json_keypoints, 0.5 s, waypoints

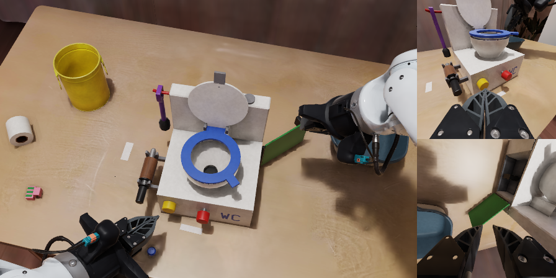R 554 -132 133, 24 43 -87, -25 89 38, 19. L 327 102 76, 79 -44 -42, -49 -87 0, 0. Camera 93 -59 809, 49 12 -86, 24 -97 0
{"right": {"points": [526.0, -184.2, 237.0, 559.2, -149.3, 125.3, 549.5, -114.6, 140.1]}, "left": {"points": [232.6, 154.9, 127.1, 322.6, 93.1, 76.2, 332.4, 110.6, 76.2]}}

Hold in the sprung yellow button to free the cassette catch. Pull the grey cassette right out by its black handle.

{"right": {"points": [482.9, -198.3, 211.4, 483.7, -135.4, 107.1, 509.6, -111.6, 130.1]}, "left": {"points": [232.7, 154.8, 127.2, 322.7, 93.1, 76.3, 332.4, 110.5, 76.3]}}
